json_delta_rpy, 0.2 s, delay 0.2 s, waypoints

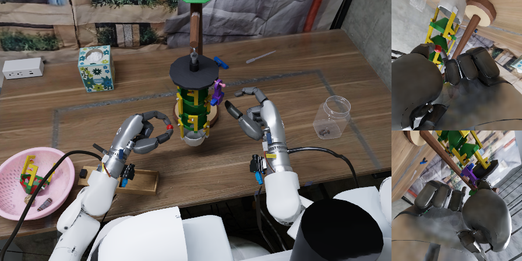R 406 -30 332, 73 66 -17, -66 75 6, 29, tips -77 -134 233, -75 -173 233, -35 -137 137, -14 -139 133, 0 -145 126. L 444 129 213, 19 -91 -38, 98 13 18, 13, tips -76 147 212, -75 169 213, -43 145 119, -22 148 117, -5 154 112. Camera -173 166 968, 61 -11 -78, -17 -99 0

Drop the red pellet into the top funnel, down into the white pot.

{"right": {"position": {"x": 0.0, "y": -0.4, "z": -0.6}, "rotation": {"roll": -0.3, "pitch": 0.1, "yaw": 0.4}, "grip": 0.34, "thumb": {"thumb_x": 0.0, "thumb_y": -0.2, "thumb_z": -0.1}, "index": {"index_x": 0.7, "index_y": 1.2, "index_z": -0.3}, "little": {"little_x": 0.0, "little_y": -0.1, "little_z": -0.1}}, "left": {"position": {"x": 4.3, "y": 8.5, "z": 71.7}, "rotation": {"roll": -16.7, "pitch": -1.7, "yaw": 8.4}, "grip": 0.00, "ring": {"ring_x": 0.0, "ring_y": -0.1, "ring_z": 0.1}, "little": {"little_x": 0.0, "little_y": 0.1, "little_z": -0.1}}}
